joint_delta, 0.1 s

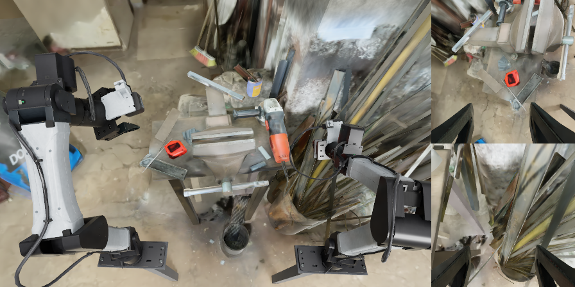R joints -6 87 39 3 -5 -10, 386 -335 71, 72 2 -70, 9 -99 6, 63. L joints 10 81 115 -95 33 77, 265 263 376, 49 -46 -74, -87 -34 -36, 56. Camera -120 39 892, 52 2 -86, 3 -100 -1

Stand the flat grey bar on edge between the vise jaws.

R460489447603508507501 L500500500501500500499
